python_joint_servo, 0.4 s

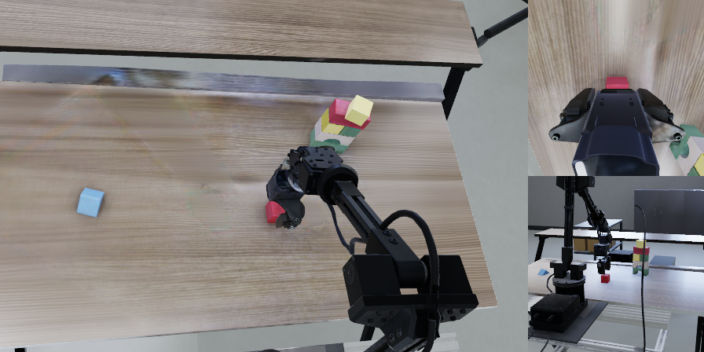R joints -4 10 31 2 48 -94, 283 -19 54, 2 -1 -100, 100 -2 2, 50. Camera 5 250 798, 38 -29 -88, -13 -96 26
arm.servo_j([-0.068, 0.180, 0.543, 0.027, 0.830, -1.646])
arm.gripper.move(0.050)

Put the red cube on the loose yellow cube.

arm.servo_j([-0.067, 0.253, 0.544, 0.030, 0.761, -1.640])
arm.gripper.move(0.051)
